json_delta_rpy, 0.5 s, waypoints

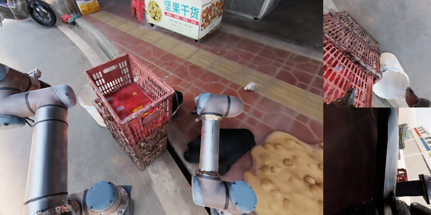R 483 -339 64, -92 -22 -32, -35 11 93, 26. L 374 513 609, 49 -3 -87, 4 100 -1, 87. Camera -112 32 1137, 63 2 -78, 1 -100 -2

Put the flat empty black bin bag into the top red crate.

{"right": {"position": {"x": 3.8, "y": 3.4, "z": 33.1}, "rotation": {"roll": -1.1, "pitch": -2.1, "yaw": -2.4}, "grip": 0.00}}
